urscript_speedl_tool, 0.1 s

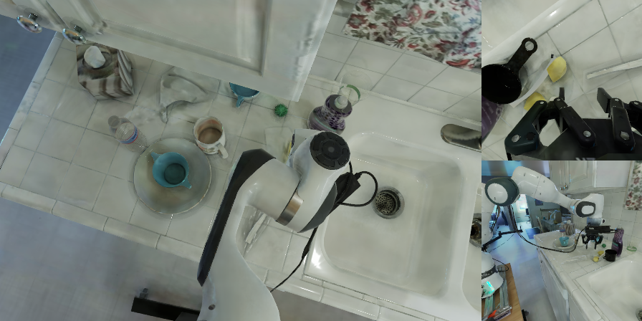R 128 886 141, -5 100 0, -76 -4 -65, 56. Camera 1191, 0 97 22, 100 0 0

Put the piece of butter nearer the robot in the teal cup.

speedl(in_tool([0.022, -0.032, 0.007, -0.01, 0.03, -0.06]), a=5)
rq_move(92)
